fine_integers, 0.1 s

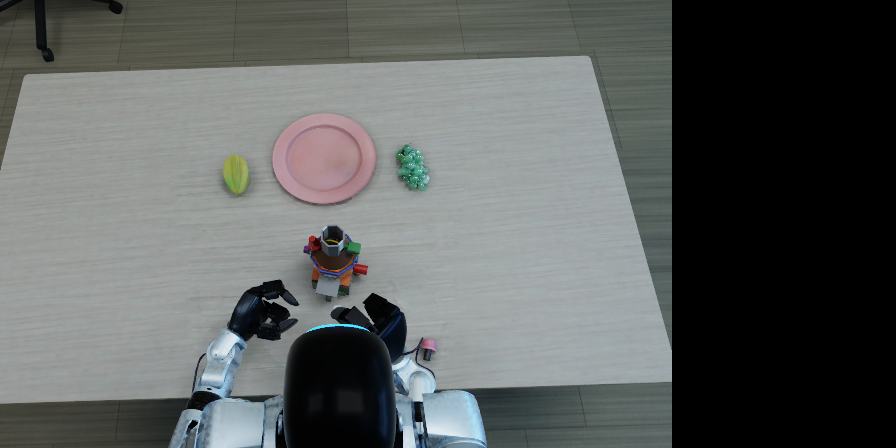R 190 3 199, 32 94 -16, 10 13 99, 16, tips -51 70 118, -48 92 125, -62 41 42. L 200 81 166, -14 -96 25, 99 -12 8, 22, tips 6 73 131, 5 98 128, 45 43 58. Camera -10 0 1082, 38 0 -92, -4 -100 -1
18968,342,19944,4227,22192,19123,1649,-5117,7031,11826,-4784,9224,12508,-6222,4080,4189,20048,8107,16560,11433,9049,-13625,2167,571,7266,13125,549,9820,12785,4545,4293,5826

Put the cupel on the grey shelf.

18974,332,19954,4232,22180,19127,0,-5117,7031,11826,-4786,9231,12510,-6220,4081,4184,21487,15117,15365,14251,11009,-12423,2770,563,7317,13112,545,9809,12781,4545,4294,5819
